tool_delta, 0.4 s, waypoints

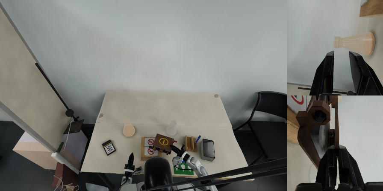R 178 927 393, -71 13 69, 10 -95 29, 3. L -81 960 351, 16 -9 98, 1 100 9, 21. Camera 1077, 0 73 68, 100 1 0

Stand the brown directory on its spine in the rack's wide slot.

R435532441501471560497 L500500499501500500499
